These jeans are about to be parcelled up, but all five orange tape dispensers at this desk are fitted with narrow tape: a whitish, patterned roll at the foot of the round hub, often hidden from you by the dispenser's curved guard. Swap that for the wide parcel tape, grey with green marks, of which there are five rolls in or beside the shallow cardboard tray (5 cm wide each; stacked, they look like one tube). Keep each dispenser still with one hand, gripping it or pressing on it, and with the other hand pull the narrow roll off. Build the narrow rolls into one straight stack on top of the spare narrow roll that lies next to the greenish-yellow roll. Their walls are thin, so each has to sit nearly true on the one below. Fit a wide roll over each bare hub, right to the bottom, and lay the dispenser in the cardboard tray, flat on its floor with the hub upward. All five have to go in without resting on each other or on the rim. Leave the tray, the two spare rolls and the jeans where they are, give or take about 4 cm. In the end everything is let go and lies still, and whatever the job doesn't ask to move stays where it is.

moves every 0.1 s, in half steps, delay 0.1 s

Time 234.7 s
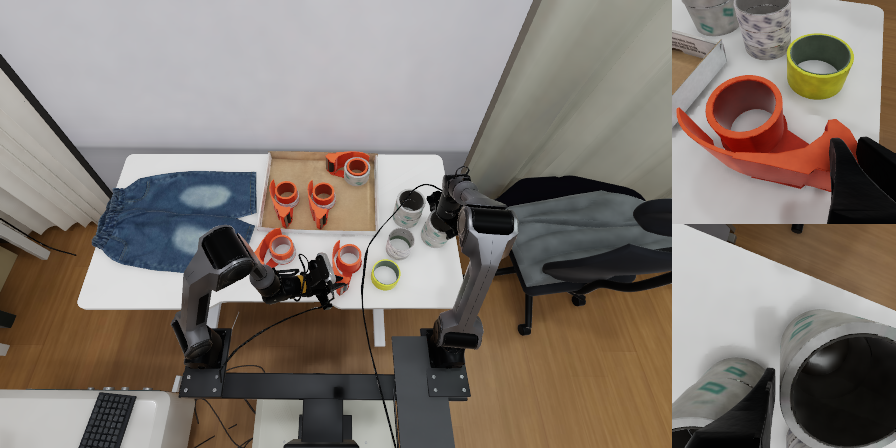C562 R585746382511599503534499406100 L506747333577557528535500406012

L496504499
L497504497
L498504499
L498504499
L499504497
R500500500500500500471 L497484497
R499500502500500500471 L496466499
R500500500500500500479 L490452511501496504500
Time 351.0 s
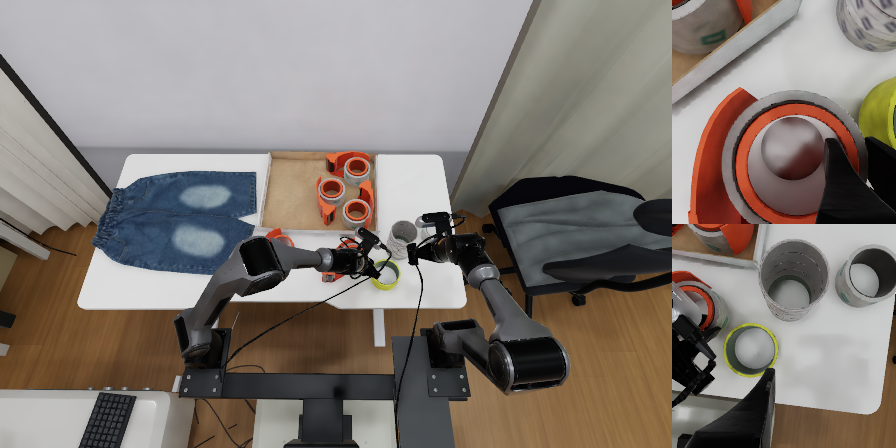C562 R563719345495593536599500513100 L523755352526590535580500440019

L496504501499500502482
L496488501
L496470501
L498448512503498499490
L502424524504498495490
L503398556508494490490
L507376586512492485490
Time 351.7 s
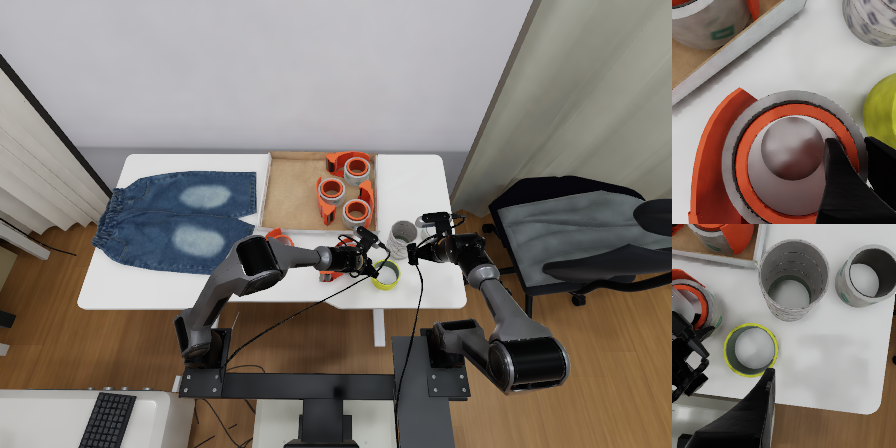C562 R563719345495593536599500513100 L521753353524591534580501440019

L493366612514490484490
L473364626514488484490
L447374628512488490490
L431386626511486493490
L417402623508488496490
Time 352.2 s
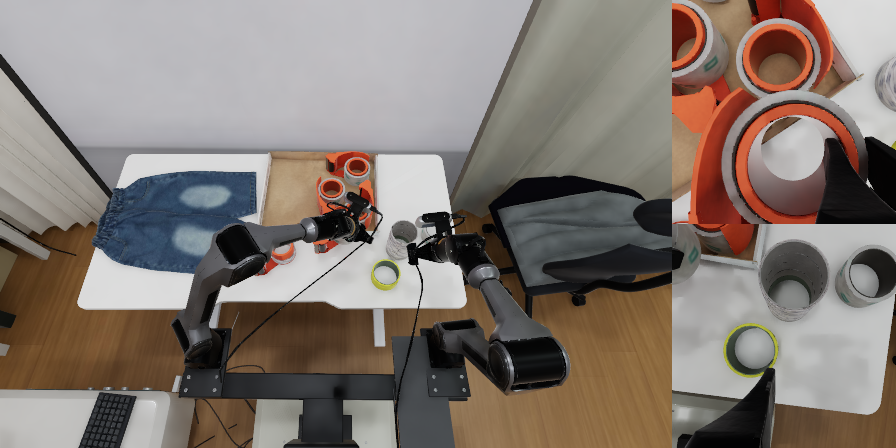C562 R563719345495593536599500513100 L515736374525588541585500448019

L410414623507488498490
L406428623505490498490
L406440623505492498490
L409458626505494498490
L415476628503496499490
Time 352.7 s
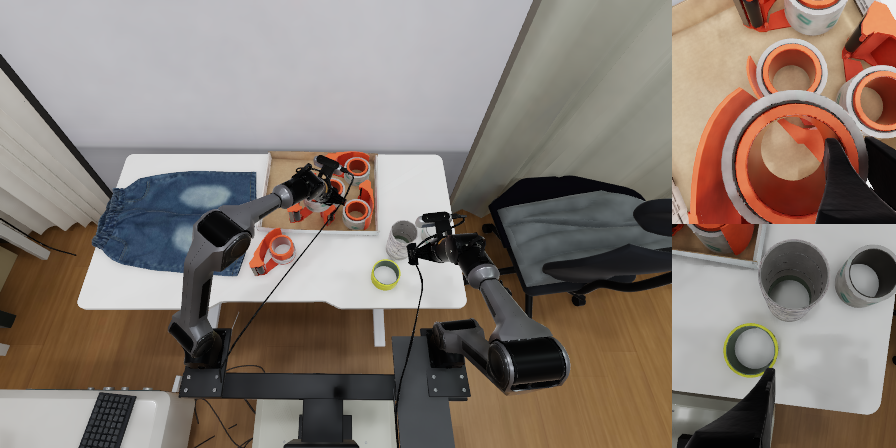C562 R563719345495593536599500513100 L496728396519589542590502456019

L423498629503496497490
L430508632506498496490
L447524621506498496490
L458534610508500496490
L475540574503502497490
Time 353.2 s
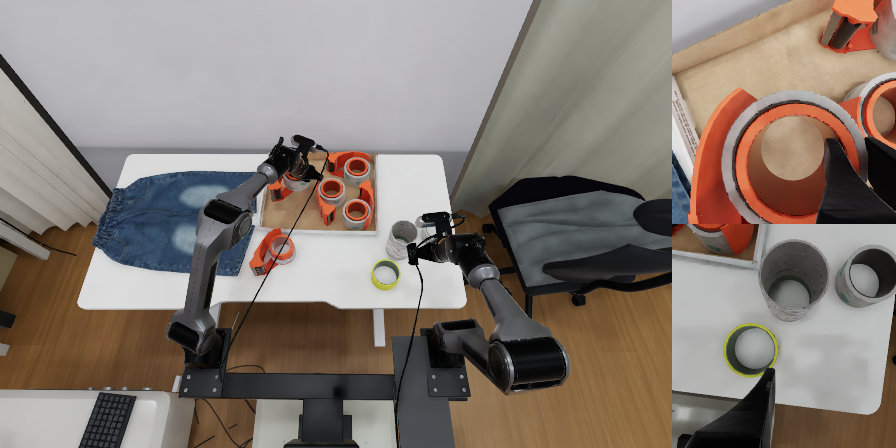C562 R563719345495593536599500513100 L477736422516590541592501460019

L487540546501504498490
L498520523501504498490
L506500513501502496490
L510474512506502496490
L511458517508502495490
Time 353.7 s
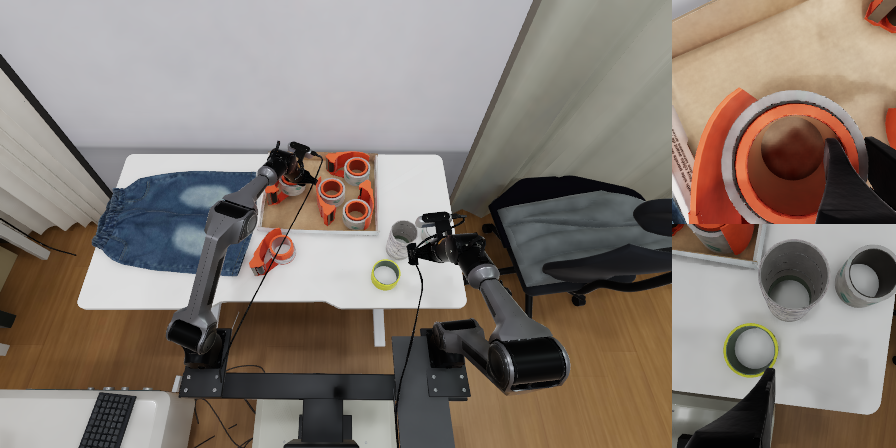C562 R563719345495593536599500513100 L472753428515592535592501460019

L510452519510502495490
L510452519510502495490
L511452517510502495490
L510452519510502495490
L509458516508500495490
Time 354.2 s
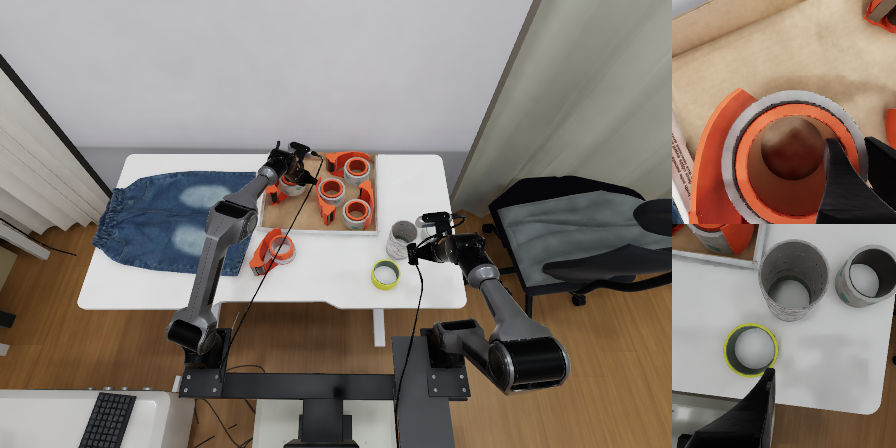C562 R563719345495593536599500513100 L472752428515592536592501460019

L507464511508500496490
L504476506
L503488503
hold
L503504499
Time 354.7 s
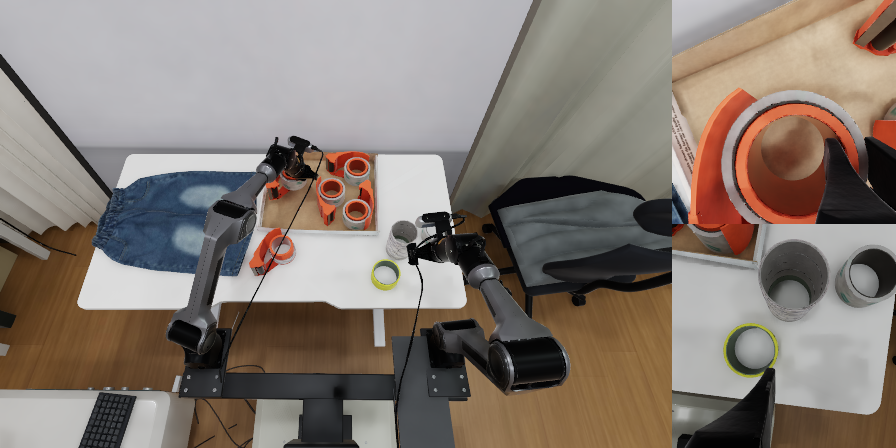C562 R563719345495593536599500513100 L473747430517591539592500460019

L503504499
hold
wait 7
L498504499
L498514499
L500524500
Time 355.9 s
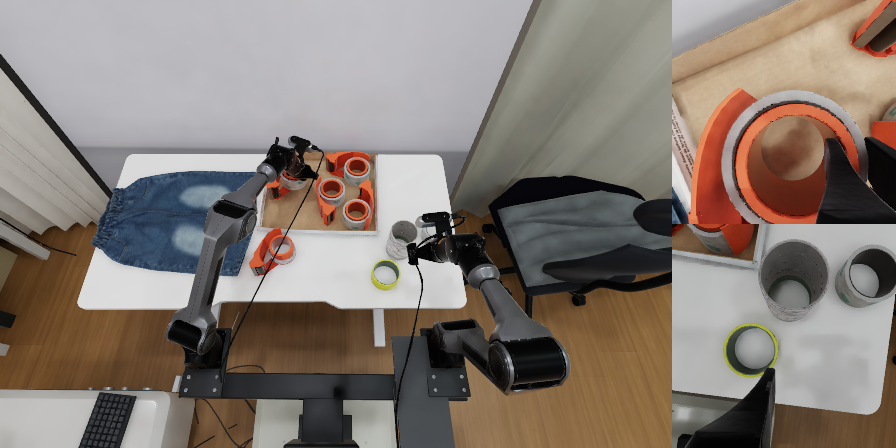C562 R563719345495593536599500513100 L473747430517590539591500460019

L500530500
L500530500
L499528497
L498526499
L498524499
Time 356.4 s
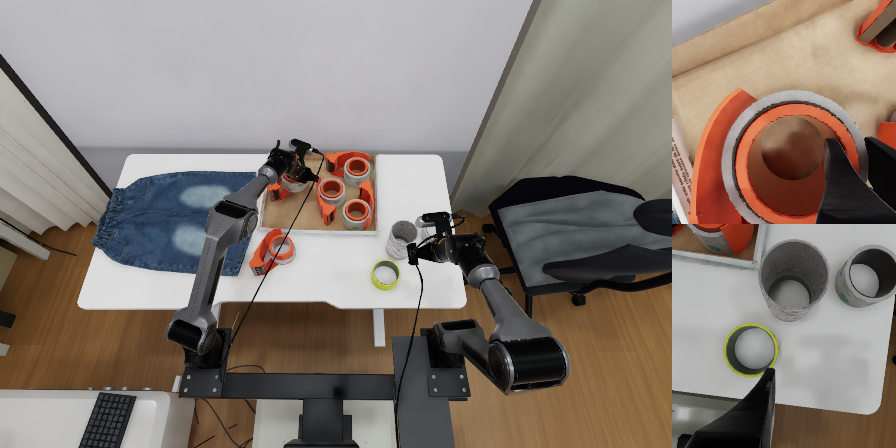C562 R563719345495593536599500513100 L474751430517590539591500460019

L498526499
L498520499
L498516499
L498510499
L498508499
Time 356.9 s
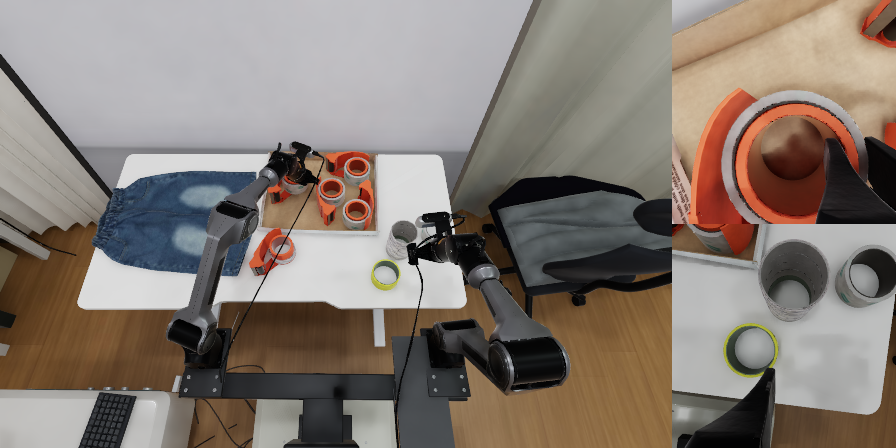C562 R563719345495593536599500513100 L474754430517590539591500460019

L498506499
L498506499
L498506499
L498506499
L498504499
L498504499
L498504499
L498504499
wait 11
R488496515502494501496
R477490528502488501500
R446486555502476501500 L500502500500500500520
R421484577502466501500 L500502500500500500520
R392486591502458501500 L500502500500500500516
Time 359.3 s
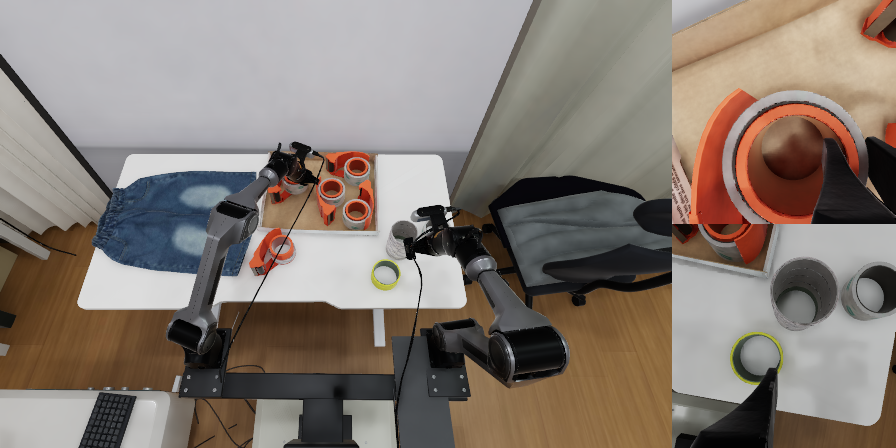C562 R559717351492593536598500520096 L474754430517590540591500460029

R373490598504454501500
R356500590504452501500 L500496500
R348508583504454501500 L500496500
R344518566504454501500 L500494500
R339526556505456504500 L500492500
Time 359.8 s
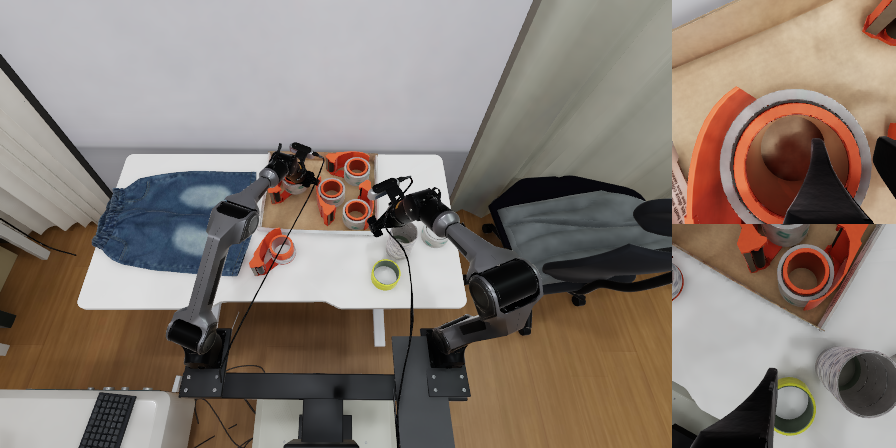C562 R532716369481593532587500550096 L474755430517590539591500460037

R336534540505456504500 L498474499
R334538529505458504500 L498458499
R333544514505458504500 L496434499
R333548503505460504500 L493414502504500499500
R337556487503460503500 L462420488504498506474
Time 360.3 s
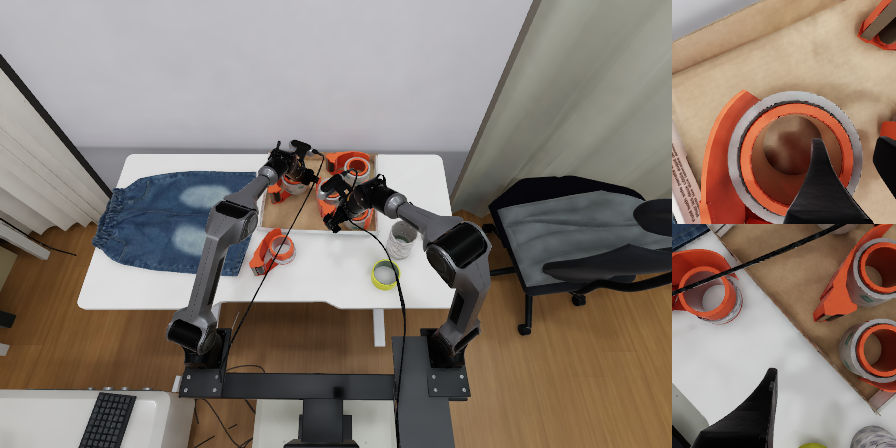C562 R500724376471592526568501574096 L474750430517590539591500460037

R338558477503462503500 L431434475504496512475
R347560465505464504500 L391464454503496520486
R356560458505466504500 L362484445506496525500
R378554455505470504500 L349494441509500527500
R398548458503474503500 L347496440513502528500
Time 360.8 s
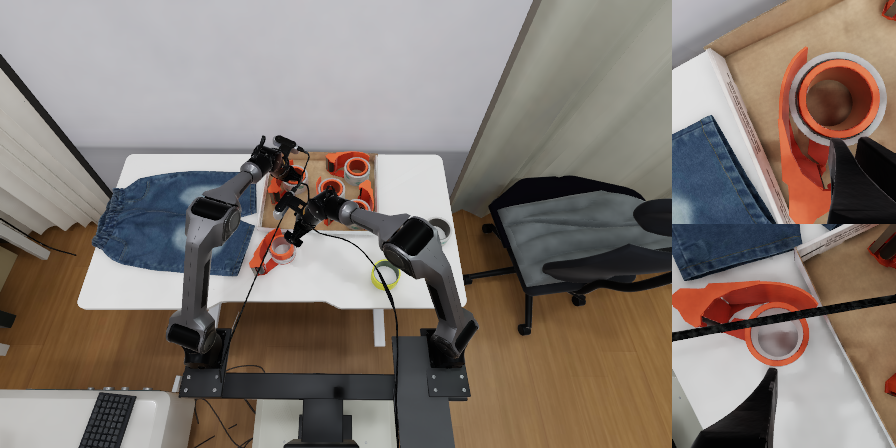C562 R470736370464591519546500589096 L457740423507591542591512460012

R429534468503482503500 L354496434518510528500
R447524476503488503500 L358496429520516527500
R469512486503494503500 L369502416522524521500
R481504495 L379504407525530520500
R488502498 L399508391526538511500
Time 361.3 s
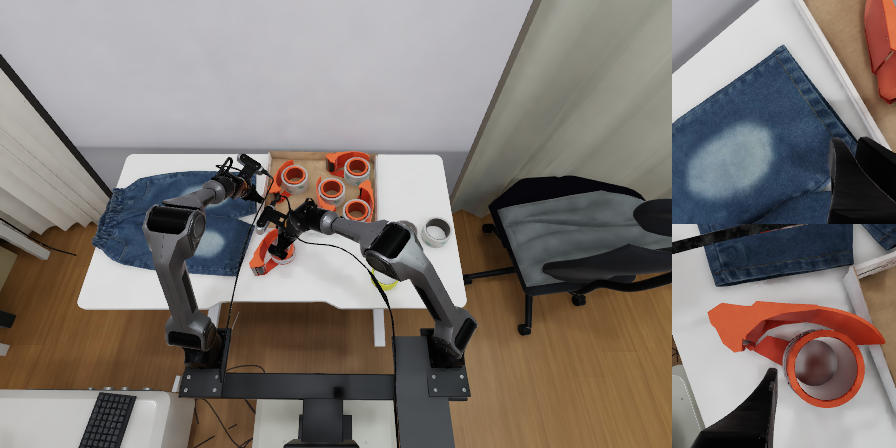C562 R458742365461591516537500593096 L426740407496585552584532455012

R490502498 L418512376525542503500
R490502498 L453510361522544487500
R492502497 L480506352522546474500
R492502497 L524494358521546459500
R495502496 L557482368521546448500
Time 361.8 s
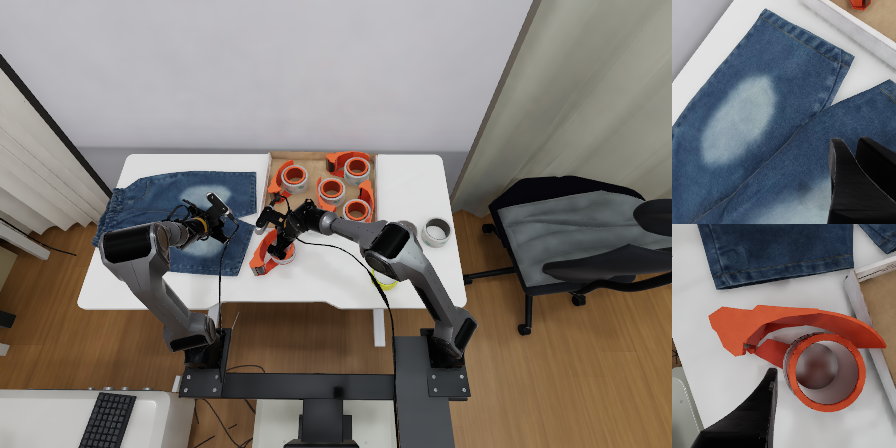C562 R457742365461590516537499593096 L411743380516575564570537439012

L600470385515548442500
L628466396512552438500
L632476408500548442500
L623488413491544448500
L594508428484532458500
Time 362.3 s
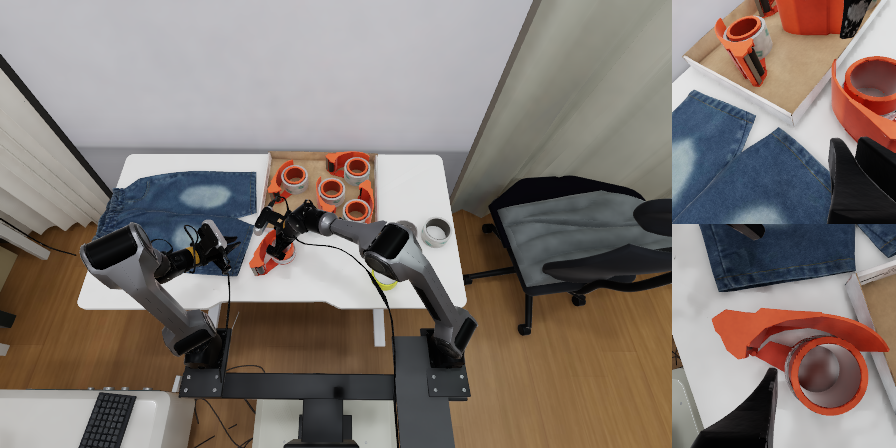C562 R457742365460590516537499593096 L430737360561554557557520420012

L573524439478522466500
L547540458482514479500
L529548472488508487500
L517544483494504493500
L510536491
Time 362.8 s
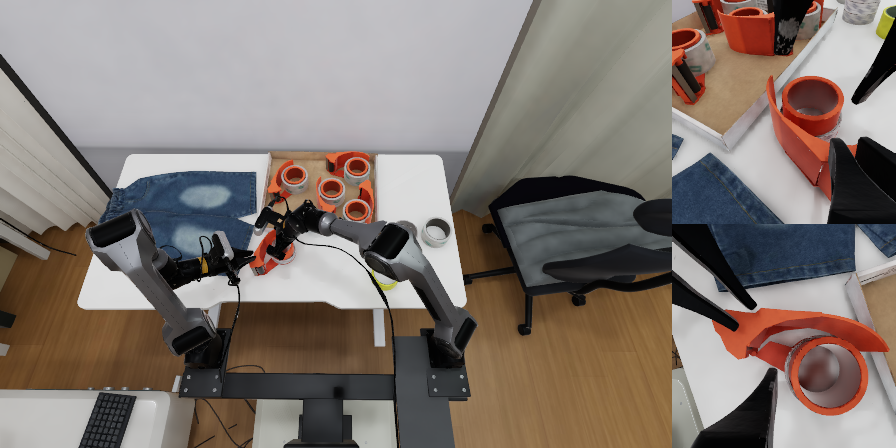C562 R457742365460590516537499593096 L440743351576547544549502413012

L504528495
L499522496
L498514499
L498512499
L497512497
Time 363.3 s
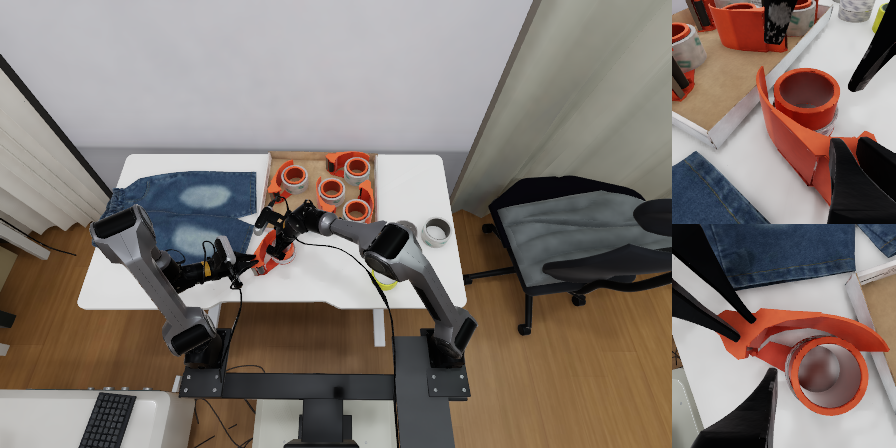C562 R457742365460590516537499593096 L441746351578545543548502412012

L497512497
L496512499
L497512497
L497512497
L497510497
L497510497
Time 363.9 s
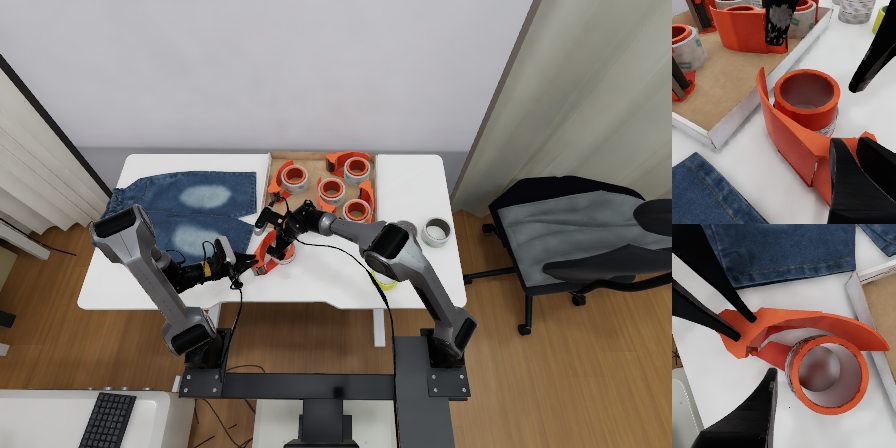C562 R457743364460590516537499593096 L441746351578544544548502412012

L497510497
L499508497
L498508499
L499506497
L499506497
L499506497
L499506497
L499506497
L497506497
L496506499
L499506497
R499514502 L499506497
R501528503 L499506497
R501546503 L498506499
R501558503 L499506497
R499560504 L499506497
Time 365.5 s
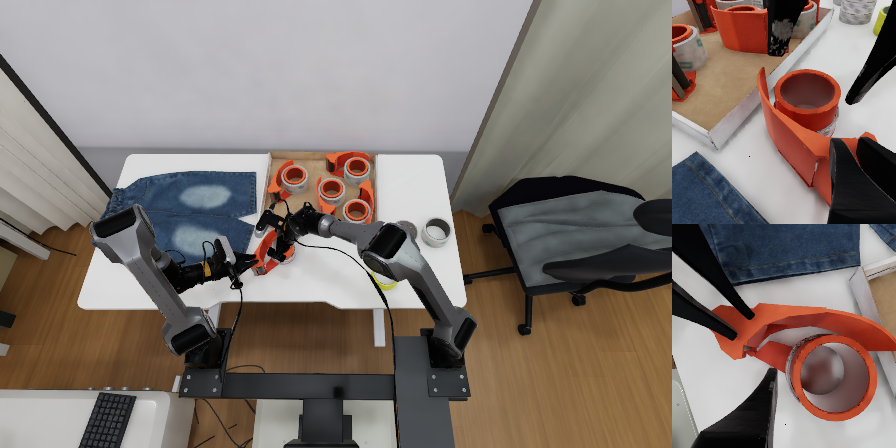C562 R457747364460590516537499593096 L441746351578544544548501412012

R499554504 L496506499
R501538504 L496506499
R501530504 L496506499
R500526506 L499506497
R500524506 L499506497
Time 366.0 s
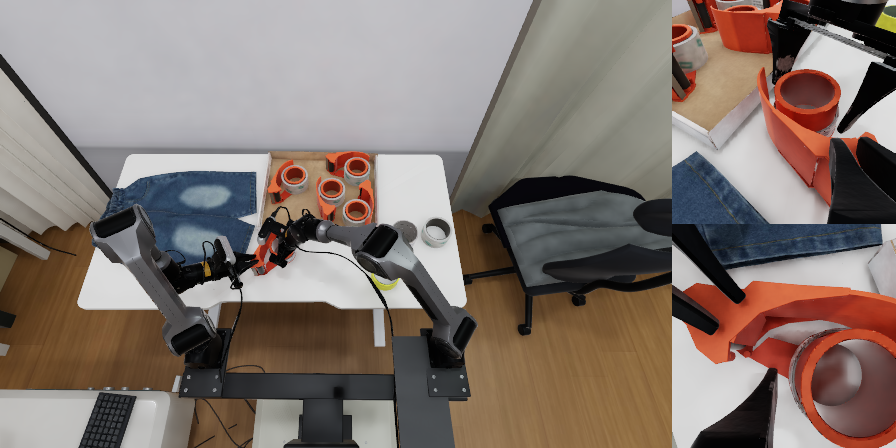C562 R457757364460590516536499593096 L441746351578544544548501412012

R502522505 L499506497
R501514504 L499506497
R501512504 L499506497
R502514505 L498506499
R502516505 L496506499
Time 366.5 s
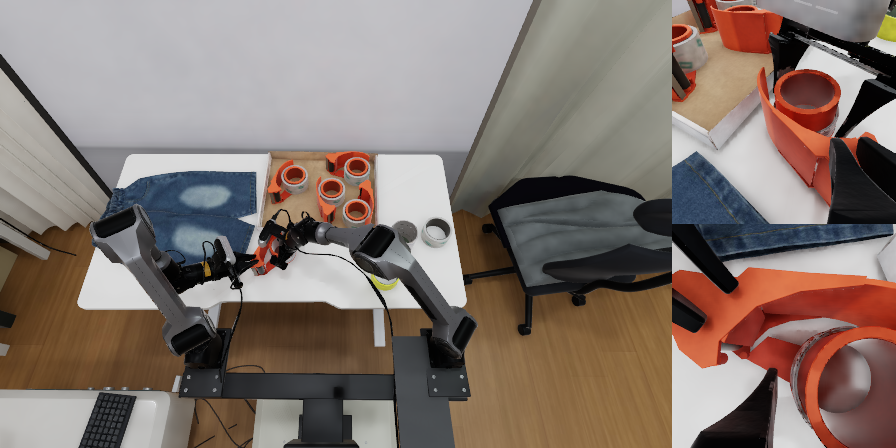C562 R457760364460590516536499593096 L441746351578544544548501413012

R502514505 L496506499
R502510505 L496506499
R502506505 L499506497
R501502504 L499506497
R501500504 L499506497
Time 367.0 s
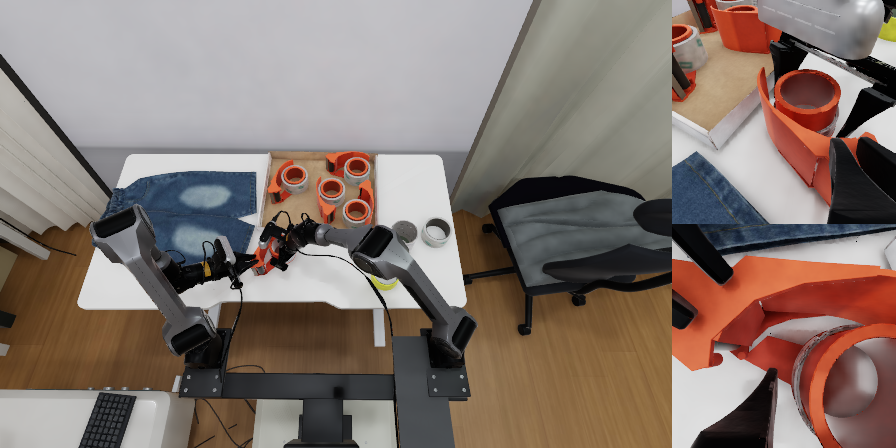C562 R457762364460590516536499593096 L441746351578544544548501413012

R501500504 L499506497
R501500504 L499506497
L499506497
L496506499
L496506499
L498506499
L499506497
L499506497
L496506499
R500498500500500500466 L499506497
R500498500500500500466 L499506497
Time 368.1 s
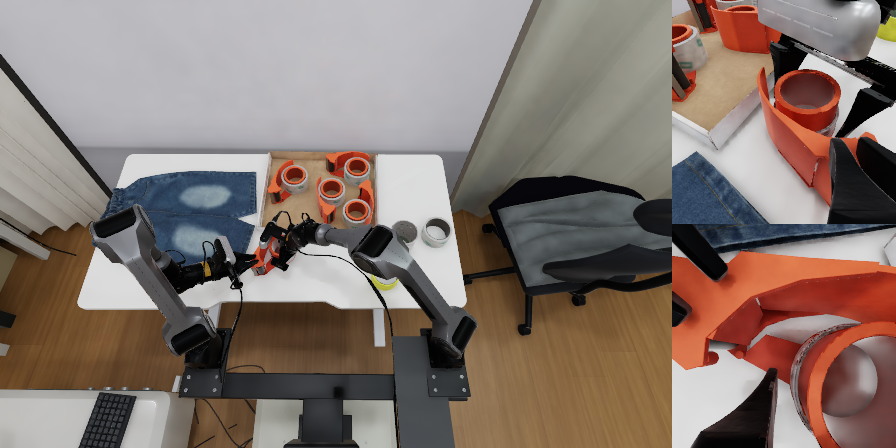C562 R457763364460590516536499593091 L441746351578544544548501413012

R498498499500498500477 L499506497
R497500497500498500477 L497506497
R499500497500498500477 L497506497
R499482497 L499506497
R499464497 L499506497
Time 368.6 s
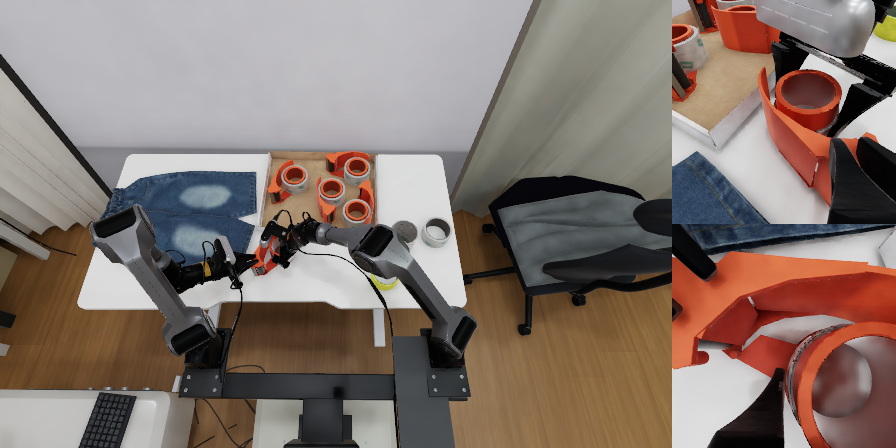C562 R457763365460590516536499593086 L441746351578544544549501413012

R501444496 L499506497
R501426496 L499506497
R501418496 L499506497
R501420496 L499506497
R502422494 L499506497
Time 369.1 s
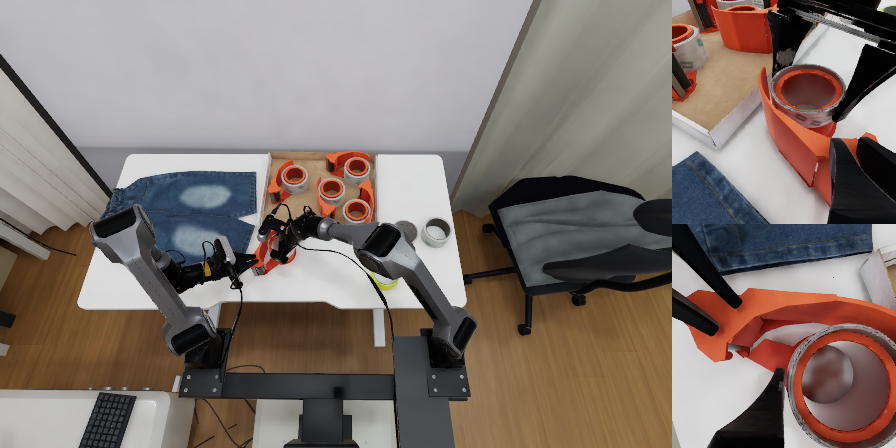C562 R457752365460590516536500593086 L441746351578544544549501413012

R502422494 L499506497
R519432501497508497490 L497506497
R535442509497516497490 L496506499
R568456523494530493490 L499506497
R595466532493542491490 L499506497
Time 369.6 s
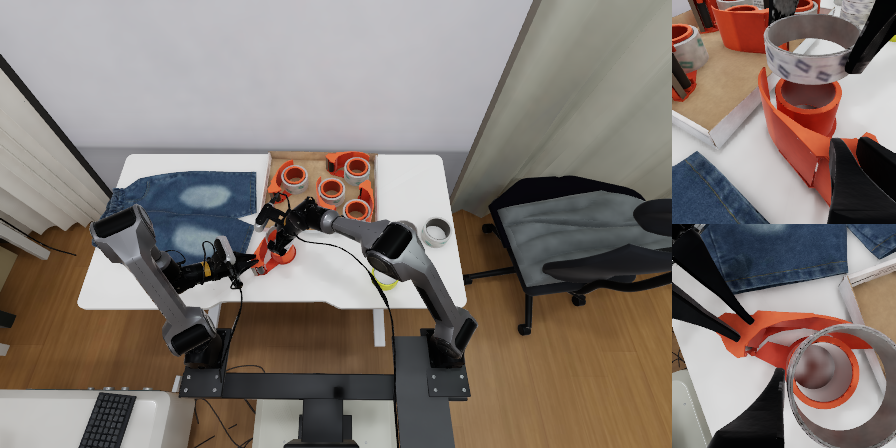C562 R458738366460590517540500592086 L441746351578544544549501413012

R634474542491560488490 L499506497
R657476547491570488490 L499506497
R671476539493576491490 L499506497
R676476532495578492490 L499506497
R676476520496578494490 L497506497
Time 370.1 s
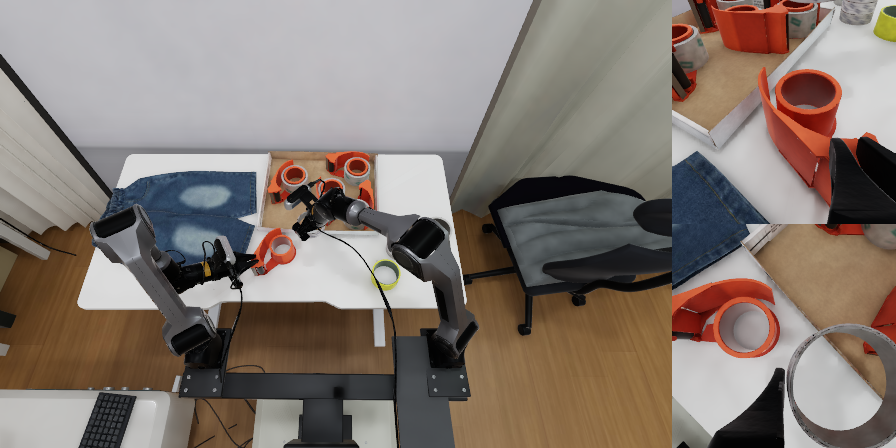C562 R485732374475593527574501567086 L441746351578544544549501413012

R674476513498578495490 L497506497
R677480501501578496490 L499506497
R677482492503580497490 L499506497
R676484479505580498490 L499506497
R672486473507578498490 L499506497
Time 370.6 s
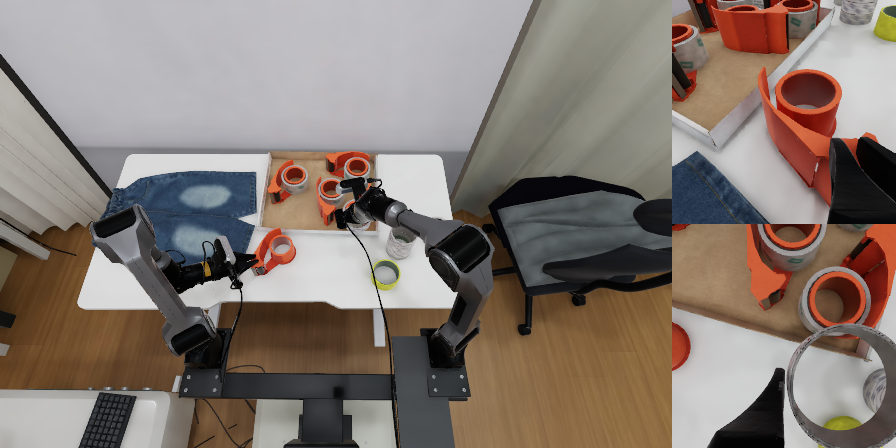C562 R515727376492593535597499524086 L441746351578544544549501413012

R653490466509570499490 L499506497
R636492465509564499490 L499506497
R604506472506548500490 L499506497
R582518479506536500490 L499506497
R554524488503522499490 L497506497
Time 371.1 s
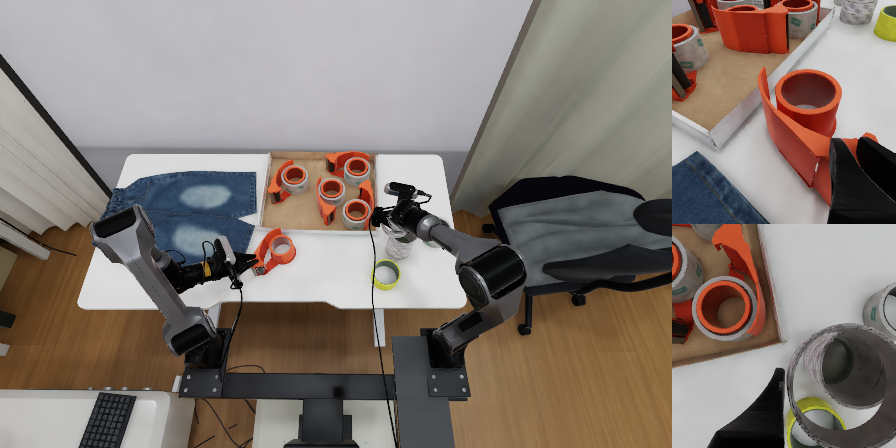C562 R545725370510591540597500474086 L441746351578544544549501413012

R534524495503514499490 L497506497
R521518501503508499490 L499506497
R519516501 L499506497
R516516497 L499506497
R513512494 L499506497
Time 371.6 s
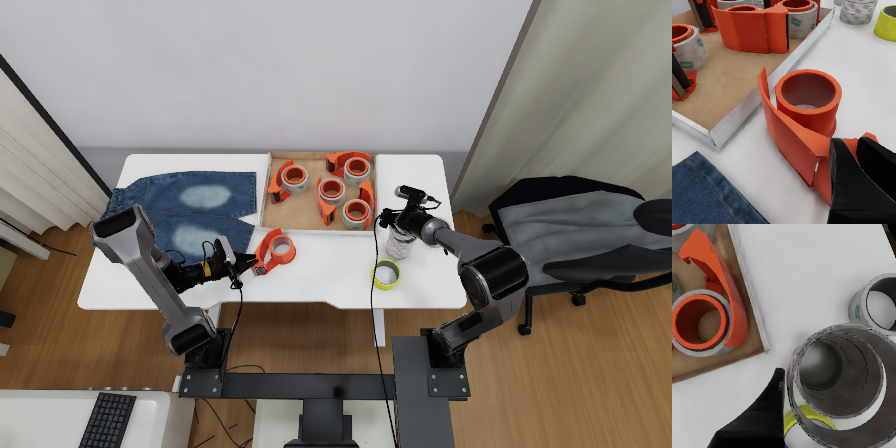C562 R550727370513590542594502467086 L441746351578544544549501413012

R511510493 L499506497
R510510495 L499506497
R510510495 L497506497
R508510495 L497506497
R508508495 L499506497
R506504496 L499506497
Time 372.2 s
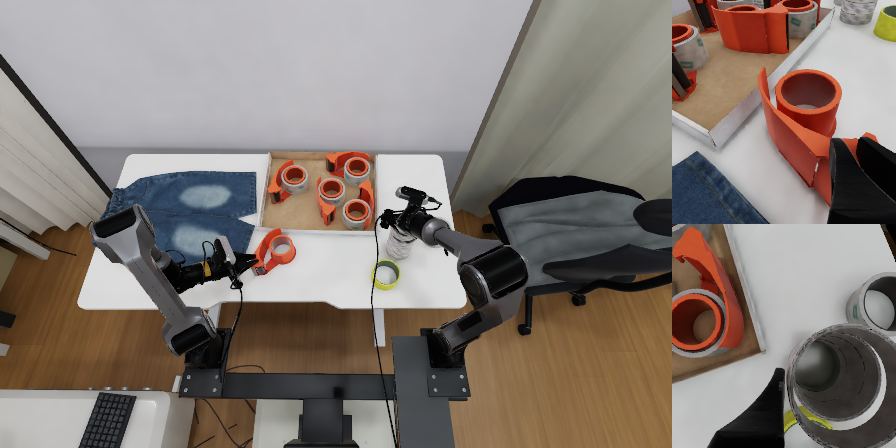C562 R551728370514590541594501466086 L441746351578544544549501413012

R503502499 L499506497
L499506497
L499506497
L499506497
L499506497
R502506501 L499506497
R502512501 L497506497
R502512501 L497506497
R504514501 L499506497
